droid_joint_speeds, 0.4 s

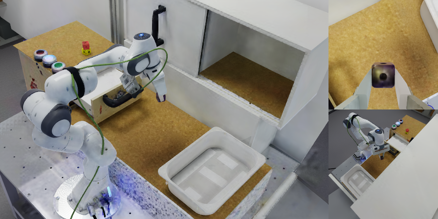R joints -4 -46 0 -143 -9 109 72, -56 -357 243, -15 -22 -96, -89 46 3, 35. Camera -920 620 1294, 49 -58 -65, -73 -68 5

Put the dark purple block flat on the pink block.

[0.42, 0.14, 0.24, 0.27, 0.24, -0.12, -0.25, 0.70]
